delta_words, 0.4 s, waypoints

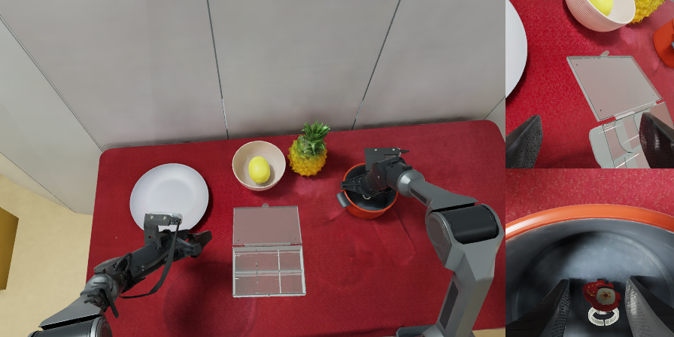R 294 1005 439, 1 97 24, 100 -1 0, 40. L -155 894 275, 59 59 54, 79 -57 -24, 71. Camera 1024, -2 89 45, 100 2 0

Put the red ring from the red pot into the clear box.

R right 2 down 1 away 1 tipaway 0 open 1 L right 0 open 1
